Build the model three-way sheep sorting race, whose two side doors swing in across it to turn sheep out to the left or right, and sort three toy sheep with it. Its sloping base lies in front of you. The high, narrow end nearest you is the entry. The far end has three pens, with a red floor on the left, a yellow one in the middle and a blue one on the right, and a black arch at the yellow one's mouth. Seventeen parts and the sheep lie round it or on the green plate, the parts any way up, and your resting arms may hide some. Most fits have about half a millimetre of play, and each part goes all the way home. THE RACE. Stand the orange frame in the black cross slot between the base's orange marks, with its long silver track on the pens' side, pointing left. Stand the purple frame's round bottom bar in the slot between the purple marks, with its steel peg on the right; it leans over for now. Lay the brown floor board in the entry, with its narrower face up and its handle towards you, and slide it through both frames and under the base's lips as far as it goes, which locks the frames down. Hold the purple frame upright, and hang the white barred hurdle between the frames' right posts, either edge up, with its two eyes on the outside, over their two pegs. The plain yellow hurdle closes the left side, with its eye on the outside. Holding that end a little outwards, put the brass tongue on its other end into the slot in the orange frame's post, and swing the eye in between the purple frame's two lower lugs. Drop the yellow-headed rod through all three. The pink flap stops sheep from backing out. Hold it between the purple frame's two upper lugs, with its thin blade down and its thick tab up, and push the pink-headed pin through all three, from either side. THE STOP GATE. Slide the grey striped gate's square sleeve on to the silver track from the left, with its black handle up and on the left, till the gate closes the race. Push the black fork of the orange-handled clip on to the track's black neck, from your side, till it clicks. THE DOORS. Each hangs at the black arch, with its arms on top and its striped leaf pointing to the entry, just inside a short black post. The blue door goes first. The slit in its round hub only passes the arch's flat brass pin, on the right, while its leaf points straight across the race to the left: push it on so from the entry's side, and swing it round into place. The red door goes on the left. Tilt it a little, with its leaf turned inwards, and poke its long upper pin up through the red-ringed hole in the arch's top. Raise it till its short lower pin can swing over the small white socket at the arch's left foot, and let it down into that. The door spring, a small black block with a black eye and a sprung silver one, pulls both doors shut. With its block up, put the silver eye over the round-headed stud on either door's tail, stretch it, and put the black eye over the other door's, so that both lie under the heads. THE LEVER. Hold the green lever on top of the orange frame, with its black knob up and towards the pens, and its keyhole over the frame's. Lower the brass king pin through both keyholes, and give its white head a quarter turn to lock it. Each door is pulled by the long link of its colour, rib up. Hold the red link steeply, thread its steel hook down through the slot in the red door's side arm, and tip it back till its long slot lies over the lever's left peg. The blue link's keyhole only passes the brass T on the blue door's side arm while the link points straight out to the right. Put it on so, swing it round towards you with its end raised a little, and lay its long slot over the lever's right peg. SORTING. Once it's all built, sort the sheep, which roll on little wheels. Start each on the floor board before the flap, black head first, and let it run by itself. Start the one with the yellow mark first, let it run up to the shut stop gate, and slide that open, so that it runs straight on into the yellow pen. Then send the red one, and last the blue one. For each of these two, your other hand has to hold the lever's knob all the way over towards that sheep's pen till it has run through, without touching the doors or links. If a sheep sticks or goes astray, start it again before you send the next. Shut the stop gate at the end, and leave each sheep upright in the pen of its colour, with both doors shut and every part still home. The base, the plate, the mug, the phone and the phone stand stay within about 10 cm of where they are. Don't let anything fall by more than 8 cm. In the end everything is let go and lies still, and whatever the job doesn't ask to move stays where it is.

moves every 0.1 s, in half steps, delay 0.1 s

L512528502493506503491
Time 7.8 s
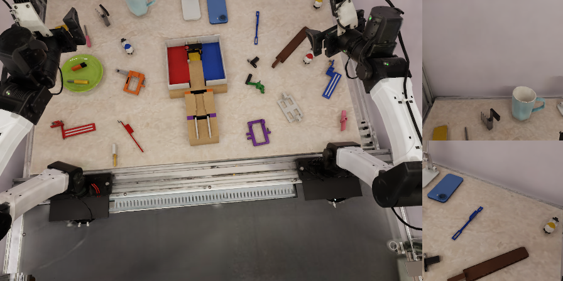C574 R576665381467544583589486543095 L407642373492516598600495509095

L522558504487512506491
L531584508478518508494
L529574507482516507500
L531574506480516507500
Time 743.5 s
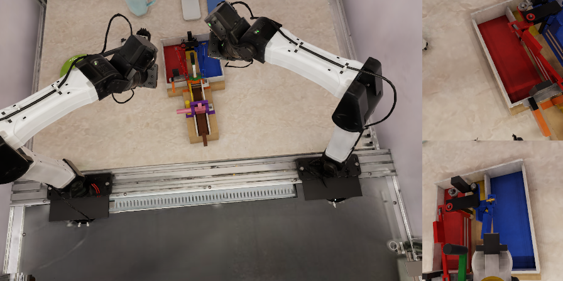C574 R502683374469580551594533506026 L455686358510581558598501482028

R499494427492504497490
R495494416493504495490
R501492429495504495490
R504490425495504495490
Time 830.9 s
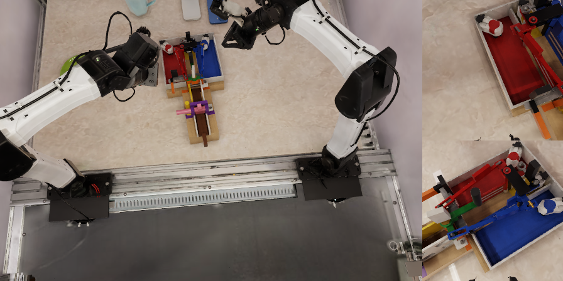C574 R509679377436576509534517592024 L454684358507582558599503484024

L498494500501508492500
L500496500501506492500
L500496498501506492500
L500494498501506492500
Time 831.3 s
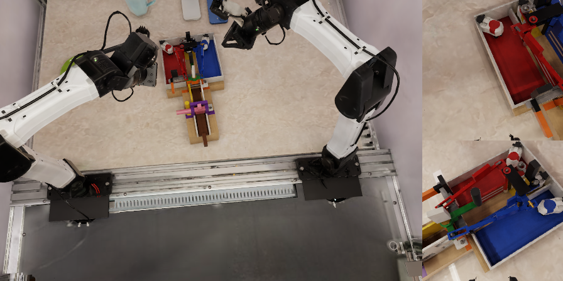C574 R509679377436576509534517592024 L454685358508581558598503483024

L500492500501504492500
L502492500501504494500
L504496501
L502504498
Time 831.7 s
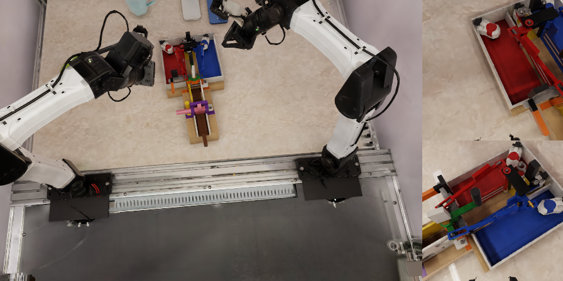C574 R509679377436576509534517592024 L454683358512580558598499481024

L500506498
L498504500
hold
hold
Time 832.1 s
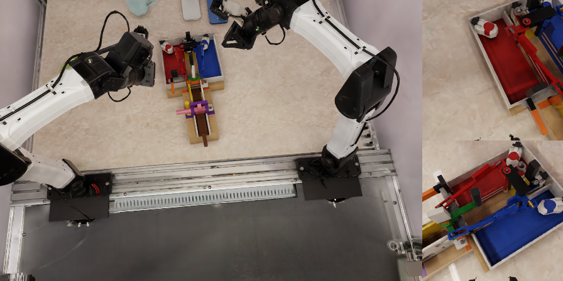C574 R509679377436576509534517592024 L454683358512581558598499480024

hold
L515520517501498496500
L531542532502500490500
L543558543503500486500
L541582542498500489500
L536582535497498493500
L529570528497498493500
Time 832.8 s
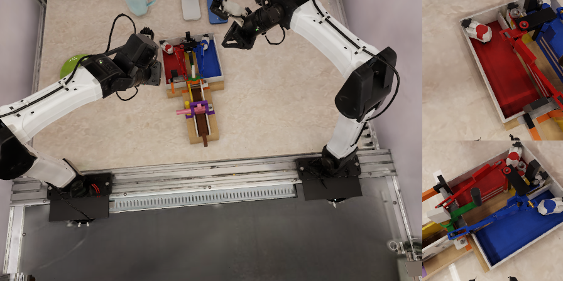C574 R509679377436576509534517592024 L457691362515580558598496481024

L525558519
L522548512
L521542508499498496500
L519538506
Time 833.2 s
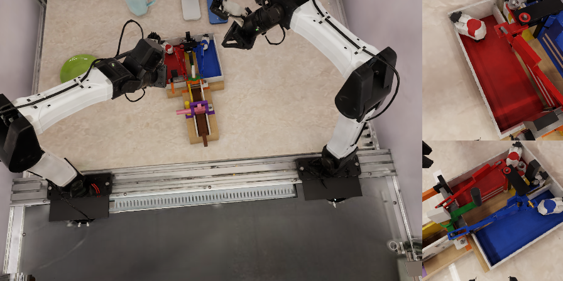C574 R509679377436576509534517592024 L460699365516580557598495480024

L520536502
L516532499496500499500
L516526499
L516522499
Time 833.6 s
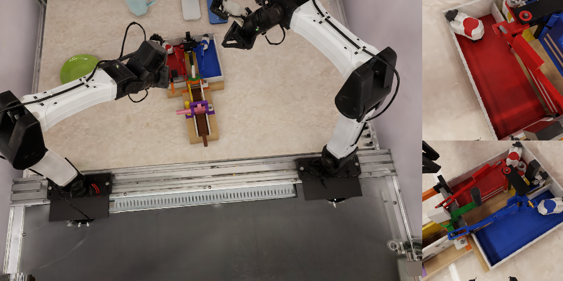C574 R509679377436576509534517592024 L461702366516580557598494481024

L518518499
L520514500
L524508500
L526504501
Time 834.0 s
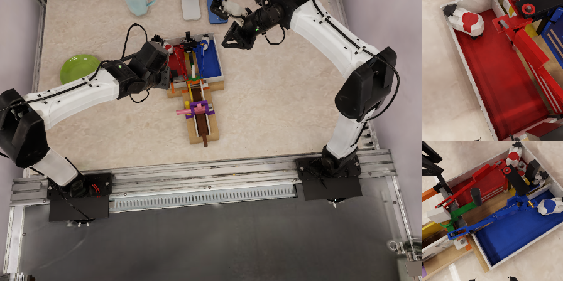C574 R509679377436576509534517592024 L461704366515581556598495481024

L526502503
L522500502
L518500503
L516500503
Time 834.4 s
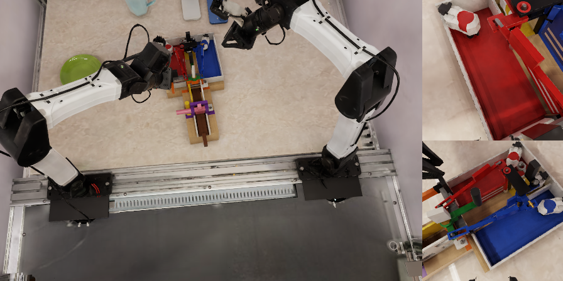C574 R509679377436576509534517592024 L462705366515581556598495480024

L518500503
L514500503
L508500499
L502500500
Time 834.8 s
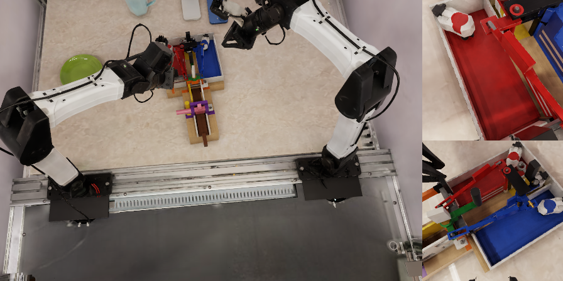C574 R509679377436576509534517592024 L465705366516581556598494481024

hold
hold
L474484495499498506500
L451470489498498512500
L445438480500498510500
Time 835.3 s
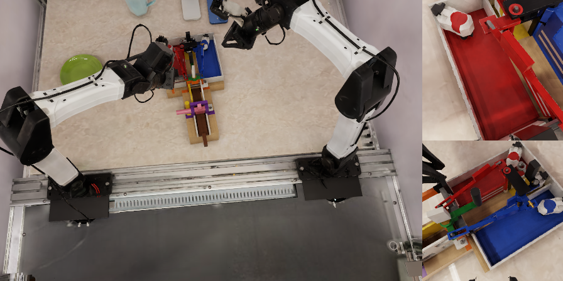C574 R509679377436576509534517592024 L464705366516582555598494481024

L444404471504500509500
L441372465509500508500
L437362456509500508500
L444408459504502511500
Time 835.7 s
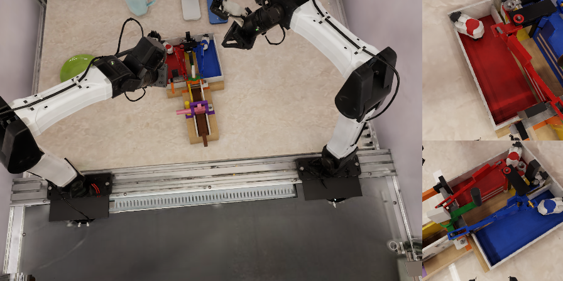C574 R509679377436576509534517592024 L460692363515581557598495482024

L453458467499502514500
L466498477495502515500
L474514485493502515500
L480510488496502511500
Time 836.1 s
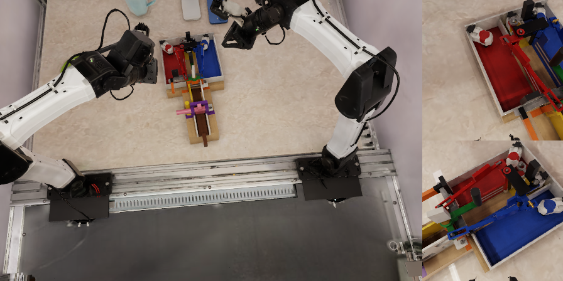C574 R509679377436576509534517592024 L456682360514579559598496482024

L483506491498502510500
L487504494499502508500
L489502494
L492502497
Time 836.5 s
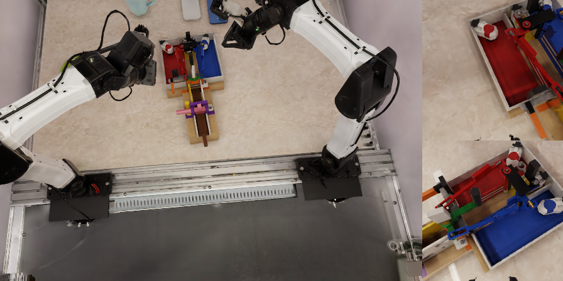C574 R509679377436576509534517592024 L454684359511581558598500481024

L496500497
hold
hold
hold
hold
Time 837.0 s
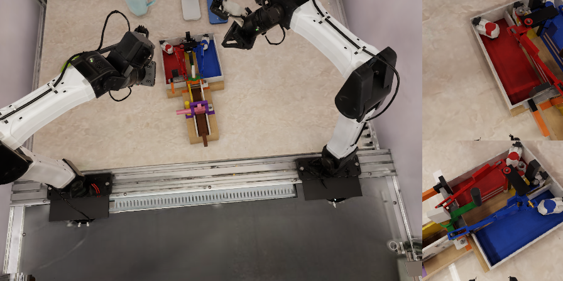C574 R509679377436576509534517592024 L454684358511581558598501481024

hold
hold
hold
hold
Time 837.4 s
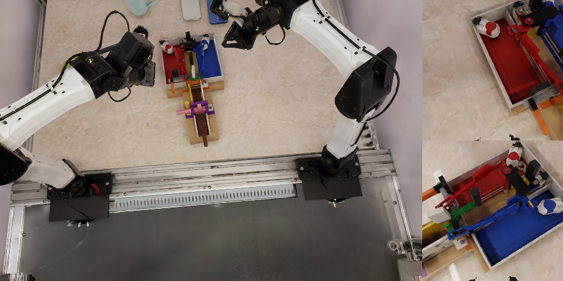C574 R509679377436576509534517592024 L453684358511581558598501481024

hold
hold
hold
hold
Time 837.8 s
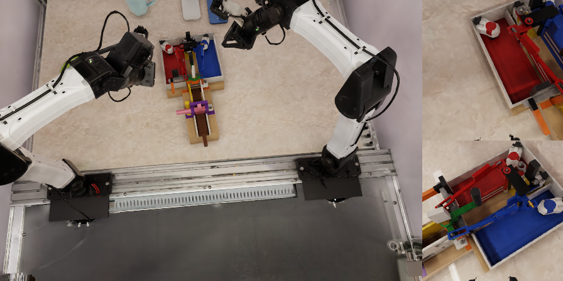C574 R509679377436576509534517592024 L453684358511581558598501481024

done
